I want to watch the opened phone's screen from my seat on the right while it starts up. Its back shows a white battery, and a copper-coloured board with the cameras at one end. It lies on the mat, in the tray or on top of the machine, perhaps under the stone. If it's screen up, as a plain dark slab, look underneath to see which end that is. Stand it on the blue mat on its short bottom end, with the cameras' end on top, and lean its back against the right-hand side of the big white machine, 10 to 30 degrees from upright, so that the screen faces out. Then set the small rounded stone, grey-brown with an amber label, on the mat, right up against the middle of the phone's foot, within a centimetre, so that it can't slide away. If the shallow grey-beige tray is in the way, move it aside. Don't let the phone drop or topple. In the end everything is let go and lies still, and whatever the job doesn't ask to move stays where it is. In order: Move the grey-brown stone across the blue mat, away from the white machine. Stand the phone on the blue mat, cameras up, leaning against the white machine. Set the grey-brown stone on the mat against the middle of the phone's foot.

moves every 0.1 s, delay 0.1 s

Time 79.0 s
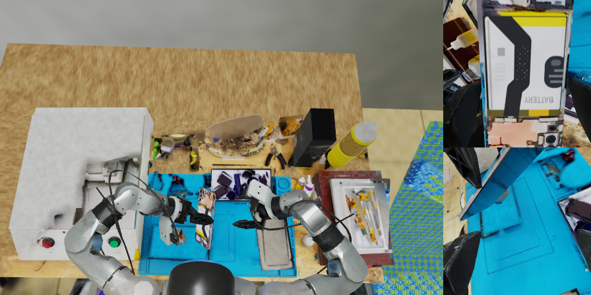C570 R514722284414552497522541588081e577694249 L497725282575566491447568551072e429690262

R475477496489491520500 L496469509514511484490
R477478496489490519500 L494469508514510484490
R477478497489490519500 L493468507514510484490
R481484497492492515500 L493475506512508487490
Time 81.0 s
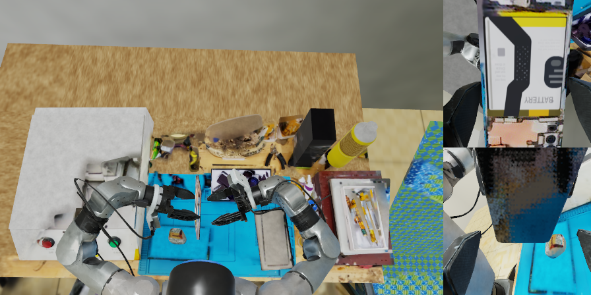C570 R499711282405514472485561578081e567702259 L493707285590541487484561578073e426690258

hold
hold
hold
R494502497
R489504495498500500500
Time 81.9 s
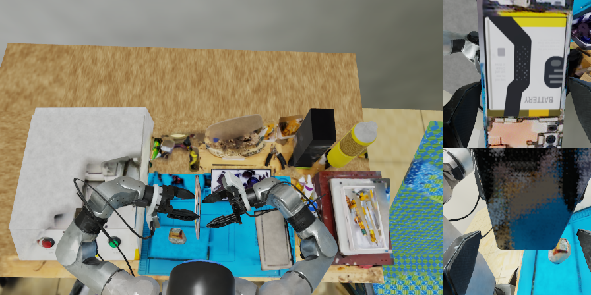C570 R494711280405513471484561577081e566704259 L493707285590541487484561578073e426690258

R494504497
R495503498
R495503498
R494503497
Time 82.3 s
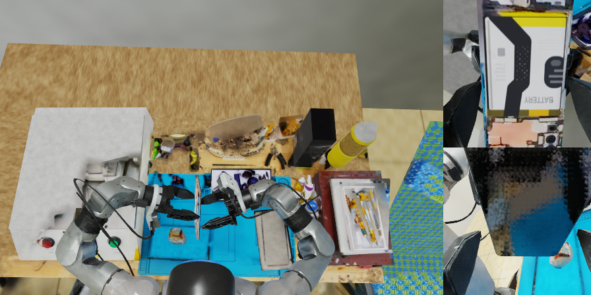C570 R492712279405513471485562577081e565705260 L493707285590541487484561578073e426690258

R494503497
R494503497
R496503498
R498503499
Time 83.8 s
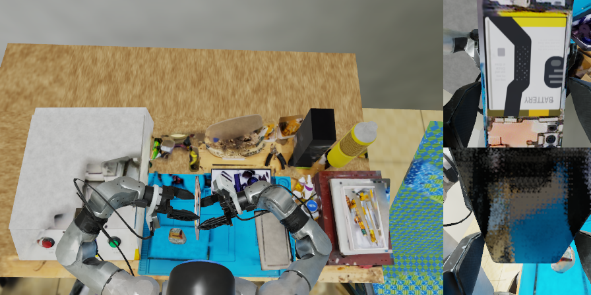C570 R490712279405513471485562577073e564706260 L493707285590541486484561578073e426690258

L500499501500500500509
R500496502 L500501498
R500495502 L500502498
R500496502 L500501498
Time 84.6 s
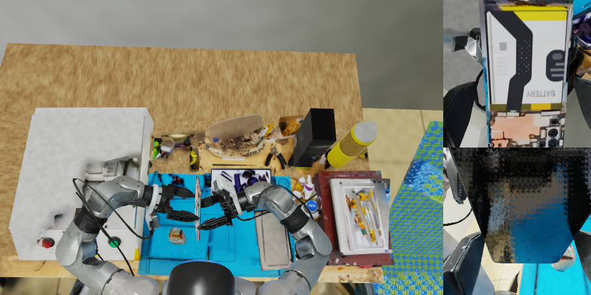C570 R490713279405513471485562577073e564706260 L491706285590540486485561578081e425689257

L468487507
L479489521500495499500
L495494533499490497500
L506497539498487495500
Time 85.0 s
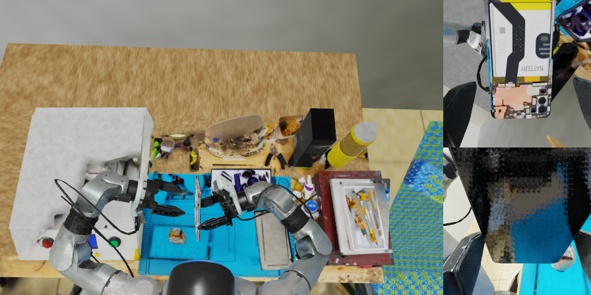C570 R490713279405513471485562577073e564706260 L485701291592538490483561577081e425687257

L500496541498484496500
L493491541498483495500
L491490533498485496500
R493506503505500497490 L484488529499486496500
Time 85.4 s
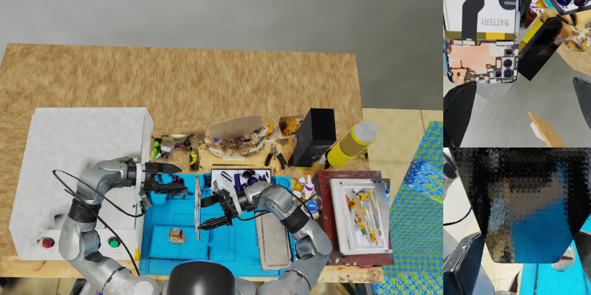C570 R490713279405513471485562577073e563706261 L483699305594533507472563572081e428687261

R486512507509500494490 L479485526499486496500
R482516508511501492490 L476484525499486497500e499486498
R483518508511501492490 L470484519499486499500e495484493
R483518508512501492490 L466484512499486498500
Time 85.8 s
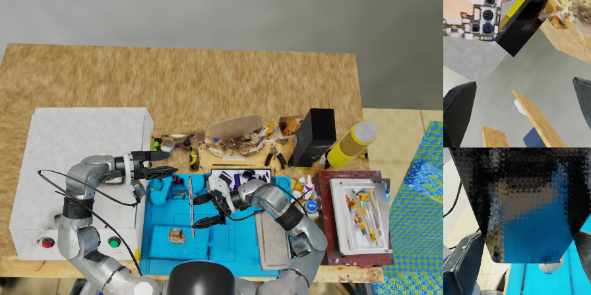C570 R485716281406522473489554584073e560706263 L475693313592531523462564566081e428684261

R482519509512501493490 L464483508499487498500
R488514507508501495490 L477488504500492498500
R485516508511501493490 L489494502500496499500
R479520510514502491490 L497501500
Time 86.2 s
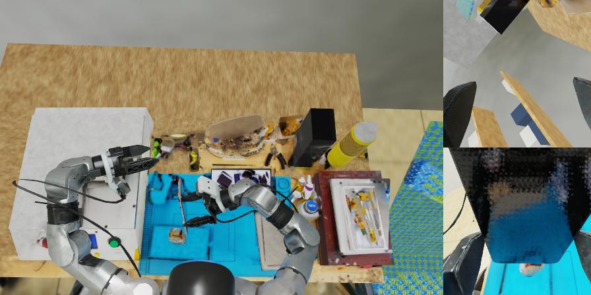C570 R480721283408532477493544590073e555706265 L466689315590529534456566561081e426681258

R473524511518501490490
R474527512519502489490
R474527513519502488490
R473527512519502488490
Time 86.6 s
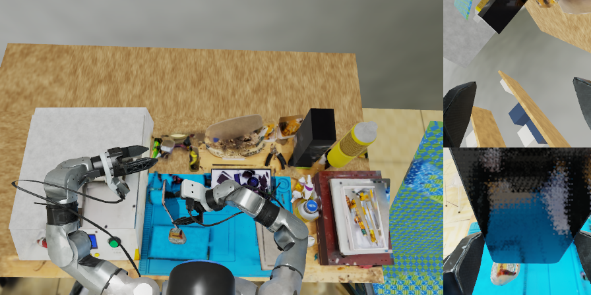C570 R470729286412546486498524597073e548707268 L465689315589529534455566561081e426681258

R474526511517502490490
R478523509514501492490 Le500494499
R482519507512501494490 Le500494499
R485516505510501495490
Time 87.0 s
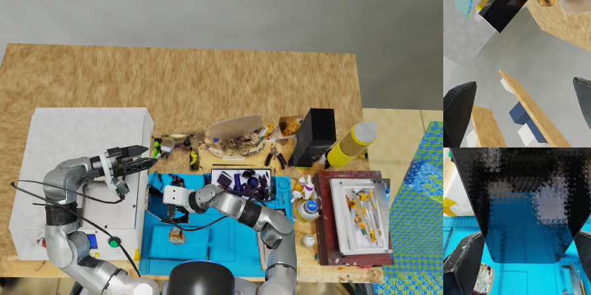C570 R462736288417555495500509600073e541707270 L465688315589528535456565561081e426680258

R490510503507501497490 L501503501
R491507502504500498490
R491505501
R490505501
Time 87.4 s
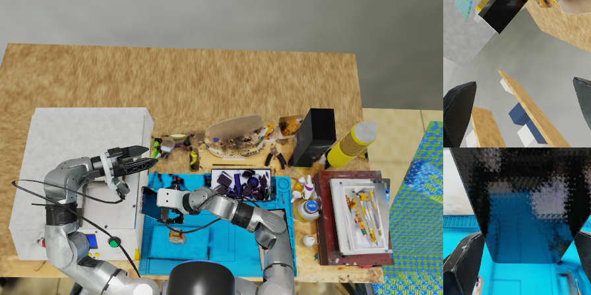C570 R459739289418558498501504600073e537708270 L465690315589529534455566561081e426679258

R491504501
R491504500503500499490
R492504500503500499490
R492504500
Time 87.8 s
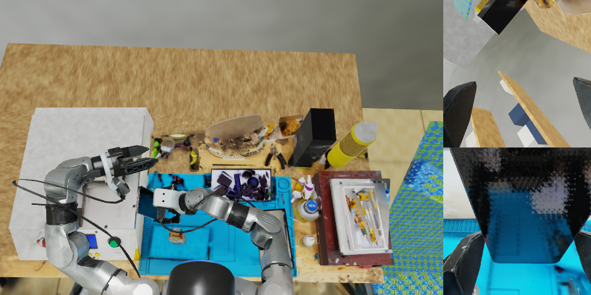C570 R457741289419558499501503600073e535708270 L466689315589529534455566561081e426679258

R493504501
R494502500
R496501499
R497500498
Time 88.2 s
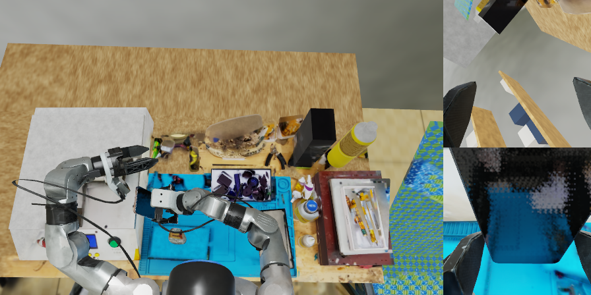C570 R455741290419558500502503600073e533708270 L466689315589529534456566561081e426679258

R497500498
R497499498
R497500498
R497500499
R498499499
hold
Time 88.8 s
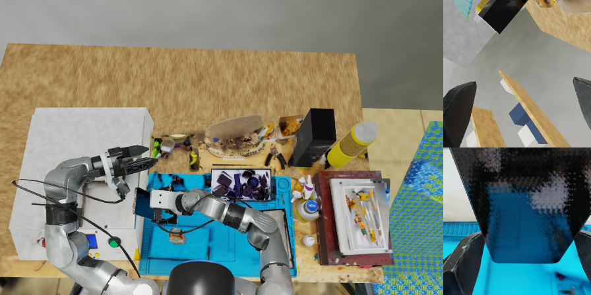C570 R455741289419558499501502600073e533708270 L466689315589529534456566561081e426679258

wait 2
R500503500
R500505500
R500507500
R500508500
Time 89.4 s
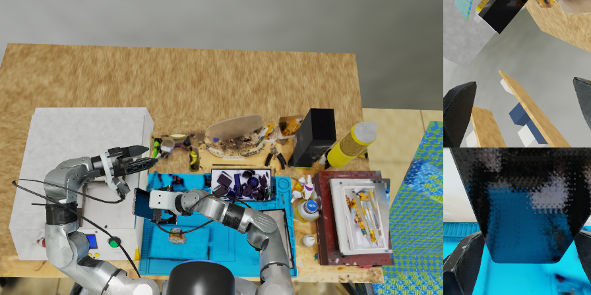C570 R455742290419558500501501600073e533708269 L466689315589529534456566561081e426679258

R501509499
R500509499
R500509498
R500500500500500500490
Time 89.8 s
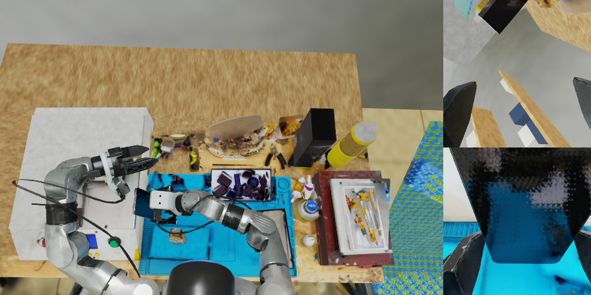C570 R454743290418557501500500600073e532709269 L466689315589529534456566561081e426679258

R500500500
hold
hold
hold
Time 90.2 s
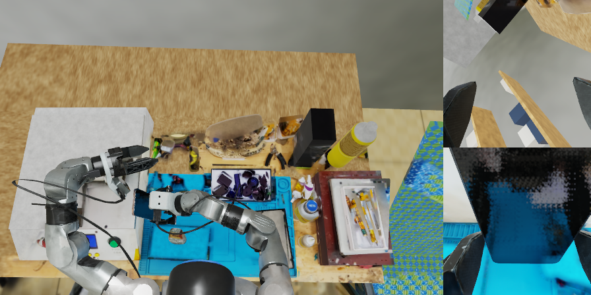C570 R454743289418557500500500600073e532709269 L466689315589529534456566561081e426679258

R499501500500500498490
R499501501500500496490
R499501501500500497490
hold
R500501500499500500514
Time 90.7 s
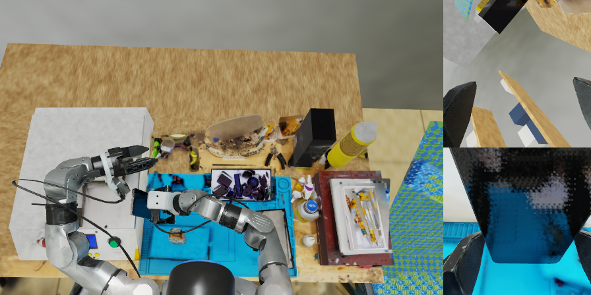C570 R453743290420560500500499600073e531708270 L466689315589529534456566561081e426679258

R500501500499500500511
R501501500500500500509
hold
hold
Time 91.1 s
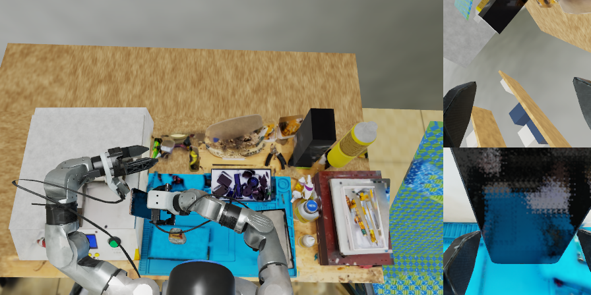C570 R453743290420560500500499600081e531708270 L466689315589529534456566561081e426679258

hold
hold
R506499499
R511496499
R521490498
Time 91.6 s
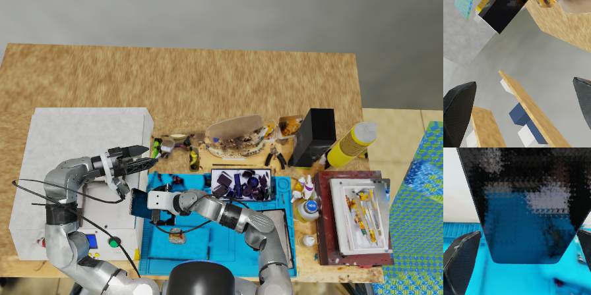C570 R455743290420560501500498600081e533708270 L466689315589529534456566561082e426679258

R528485497
R527486484498501497500
R520489469497501494500
R511493471497501495500
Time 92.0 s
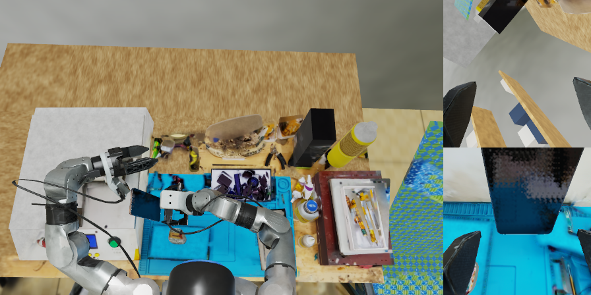C570 R464739286422563501501499600081e541707270 L466689315589529534456566561082e426679258

R511497473498501494500
R512500477498502494500
R513501476498501493500
R510500482499501495500
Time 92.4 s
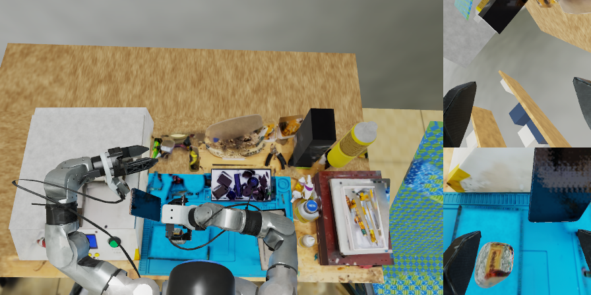C570 R468738277426568500502501600081e543709269 L466689315589529534456566561082e426679258

R508504487500501495500
R505507490500501496500
R505509492499501496500e498509494
R503508492
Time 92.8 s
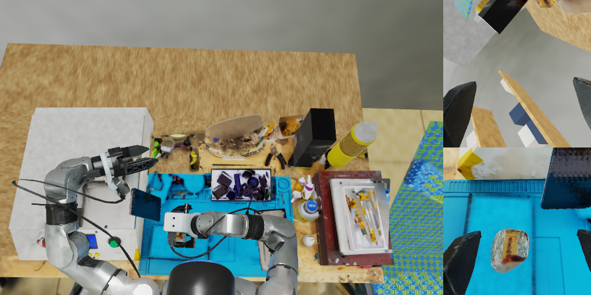C570 R470740273430571501502501600081e544710267 L466689315589529534456566561082e426679258

R503507494500501498500
R503505496
R503506496500501498500
R502506495500501497500
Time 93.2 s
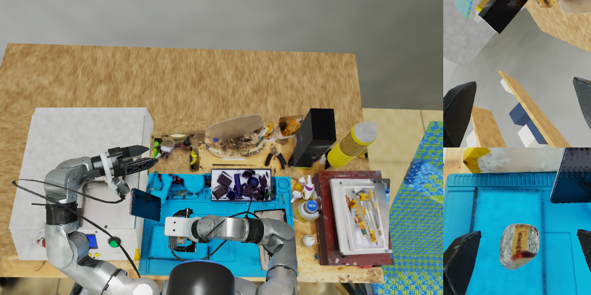C570 R471741271431572501503501600081e543712266 L466689315589529534456566561082e426679258

R502506495
R502504496
R501503498
R501502498
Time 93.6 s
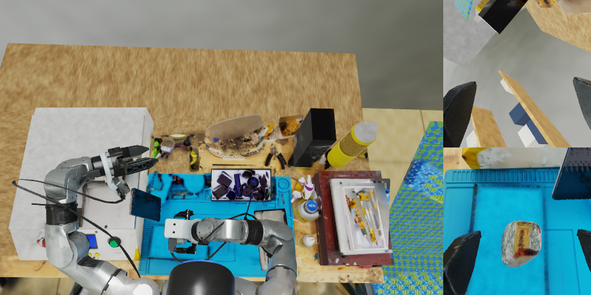C570 R471742271432574503504500600081e543713265 L466689315589529534456566561082e426679258

R501502498
R501502498
R500501498
hold
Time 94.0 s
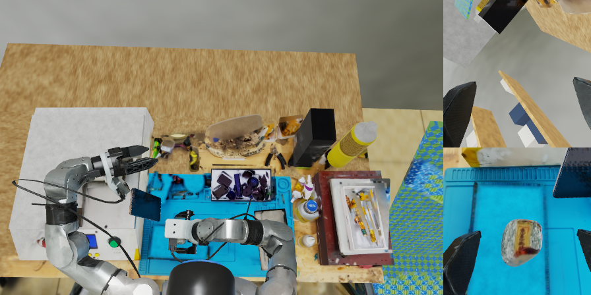C570 R472743271433574502504501600081e543714265 L466689315589529534456566561082e426679258

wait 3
R500510499
R500521497
R499525499
R501525502
R501519503
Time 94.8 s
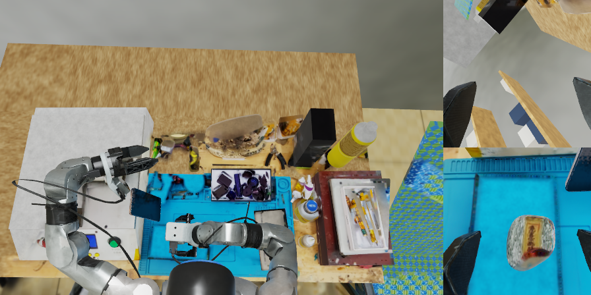C570 R471750269433574501504502600081e544715263 L466689315589529534456566561082e426679258

R500513502
R501507502
R501503502
R501501501501500500460
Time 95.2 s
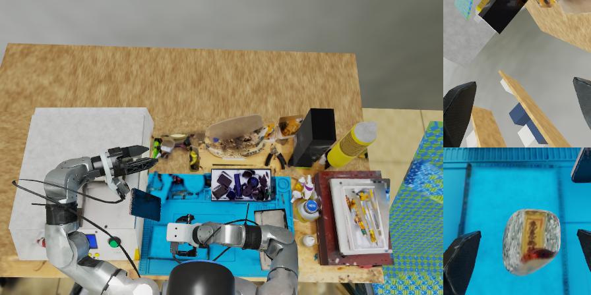C570 R471753269433574502504501600081e545716262 L466689315589529534456566561082e426679258

R501501502501500500460
R501501502500500500460
R501501502500500500460
R501501501500500500460
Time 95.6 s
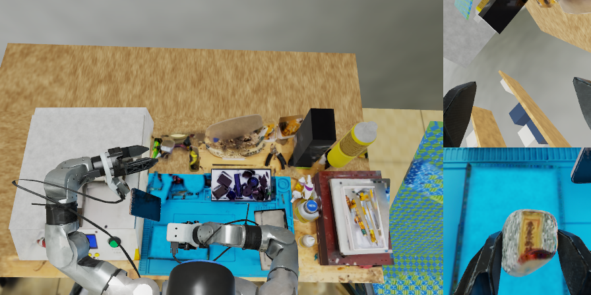C570 R471753269432574502504501600041e545716262 L466689315589529534456566561082e426679258

R501501501500500499460
R501501501500500499460
R501495501
R501489501
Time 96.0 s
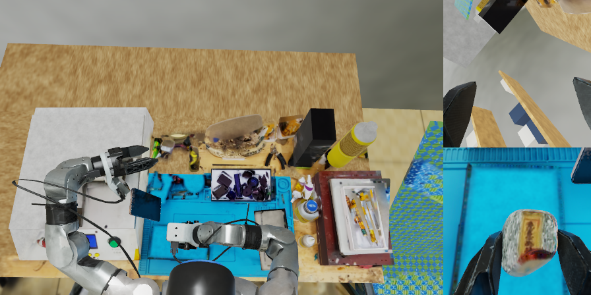C570 R472753270433574502504501600041e545715263 L466689315589529534456566561082e426679258

R500484503
R496480504
R495484518
R496489530500498503490
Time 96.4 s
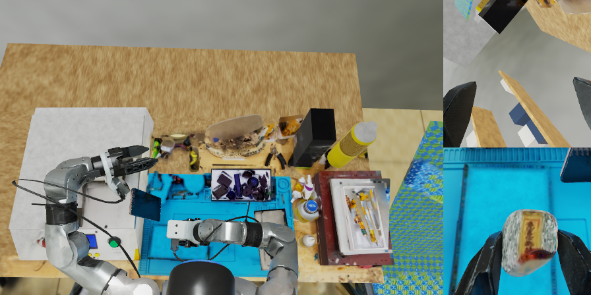C570 R473749272435576502504501600041e544713265 L466689315589529534456566561082e426679258

R496493529
R497495529
R497497525
R496495525501498502490
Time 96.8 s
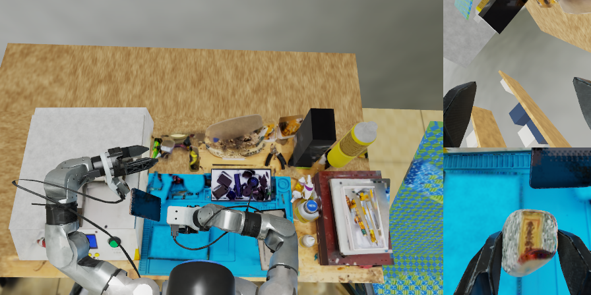C570 R472748282434575500503502600041e544709268 L466689315589529534456566561082e426679258

R497496521
R496495515
R493497510
R491499507
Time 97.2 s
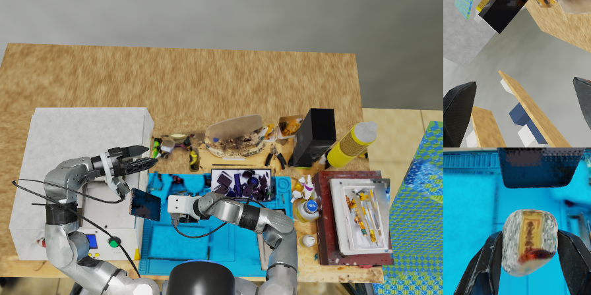C570 R472749287434575500502503600041e542707270 L466689315590529534456566561082e426679258

R490500506
R491499505
R491498505
R491498505
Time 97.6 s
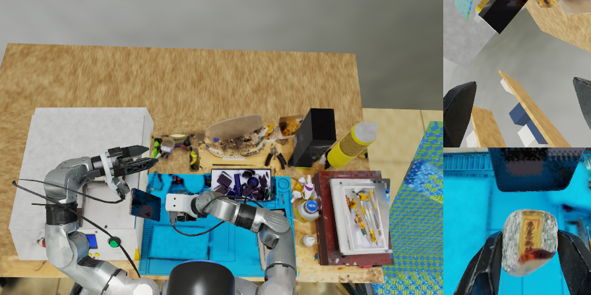C570 R470751288434575499502503600041e540707270 L466689315590529534456566561082e426679258

R491498505
R493497504
R495496503
R495494502502499502490
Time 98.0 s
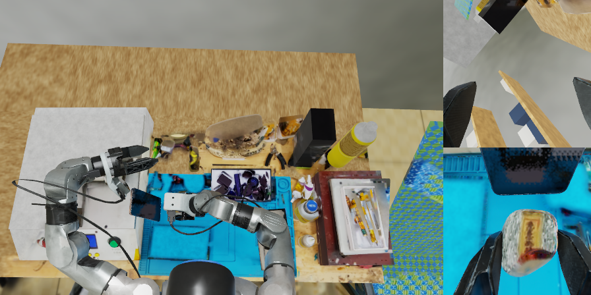C570 R469752289434575500502503600041e539707270 L466689315590529534456566561082e426679258

R495494501502498502490
R495494501
R495493501
R496495502
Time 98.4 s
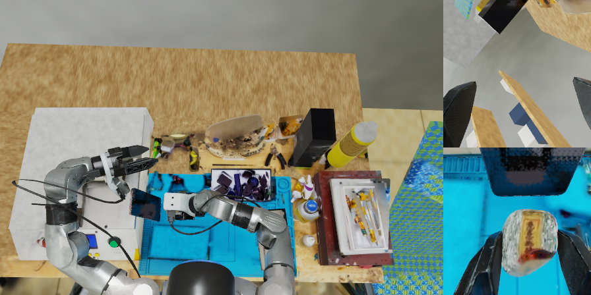C570 R469751289434575500501501600041e538707270 L466689315590529534456566561082e426679258

R497497501
R498498501
hold
hold
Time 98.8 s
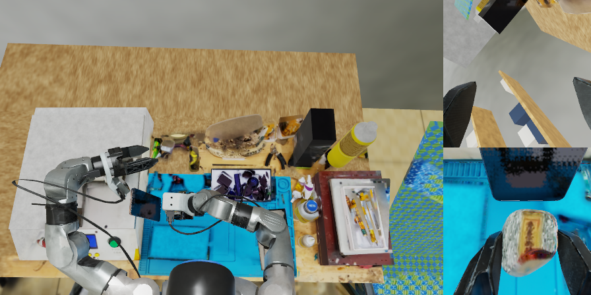C570 R468751290433574500501501600041e537707270 L466689315590529534456566561082e426679258

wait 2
R495503501
R490506501
R489507501
R493508501
R497507501
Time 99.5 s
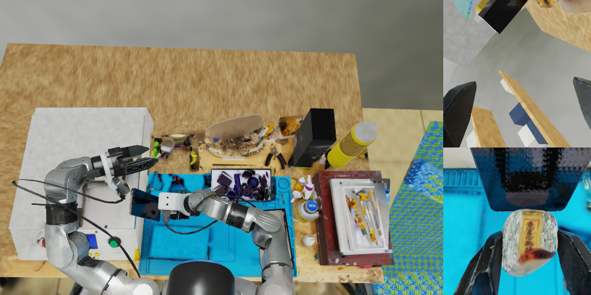C570 R464752290432574500501501600041e535707270 L466689315590529534456566561082e426679258

R497506499
R498504499
R499503499
R501502499
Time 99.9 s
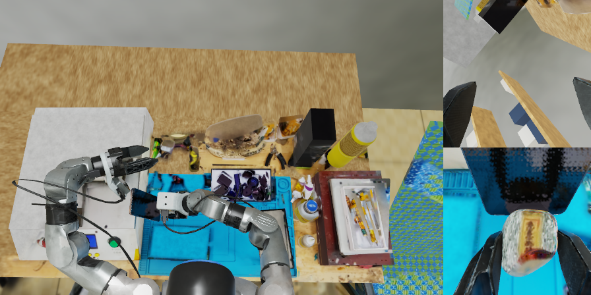C570 R463753290432574500501501600041e533708270 L466689315590529534456566561082e426679258

R501502498
R501502498500500499524
R501502498500500499524
R501502498499500499520
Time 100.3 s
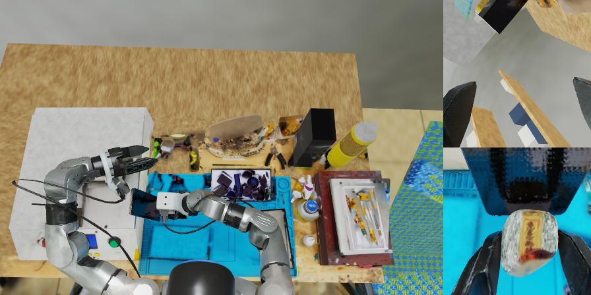C570 R463753290432573500500501600060e533708270 L466689315590529534456566561082e426679258

R502503499
R501502500
hold
hold
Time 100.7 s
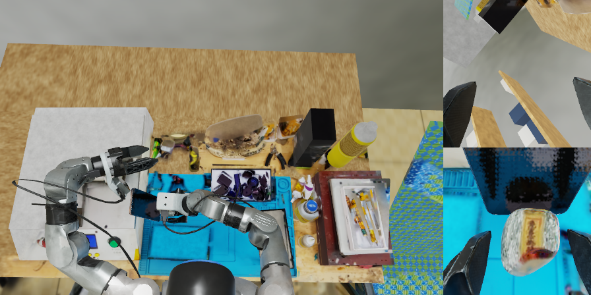C570 R464753290433574500501501600063e534707270 L466689315590529534456566561082e426679258

R504490499
R508480499
R517469498
R527466499
